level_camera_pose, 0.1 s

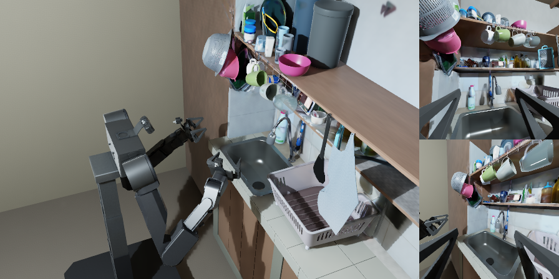R 85 1059 1409, 40 -33 85, 91 0 -42, 99. L -35 1095 1738, 85 -50 13, 15 1 -99, 99. Base. Camera 1518, 0 56 83, 100 0 0
R521765602540467585591500458099 L491774684585450513515501401099 B500500500

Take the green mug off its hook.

R521765602540467585591501458099 L491774685585450513516501401099 B510501500
